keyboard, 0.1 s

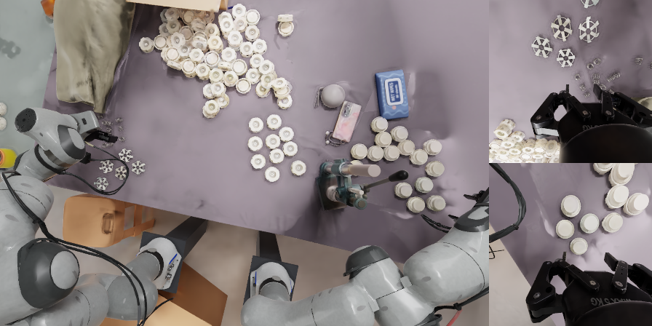R 732 904 -153, -8 99 6, 59 0 80, 87. L -619 920 119, 0 100 0, -94 0 34, 62. Camera 1025, -6 100 1, 100 6 0

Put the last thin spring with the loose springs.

L> r4 z26
